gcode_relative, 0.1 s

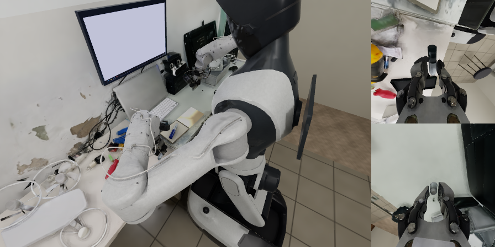R 452 -343 67, 17 20 -97, 91 -41 8, 20. L 293 235 46, -12 -13 -98, -97 -20 15, 18. Camera -45 530 747, 37 -57 -74, -83 -55 1

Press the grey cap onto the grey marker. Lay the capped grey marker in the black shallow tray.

T1 G91 G1 X-2.0 Y11.9 Z5.9 A0.2 B-1.9 C1.8 S0.0
T2 G91 G1 X2.1 Y-0.7 Z4.4 A-1.4 B1.7 C3.4 S0.0
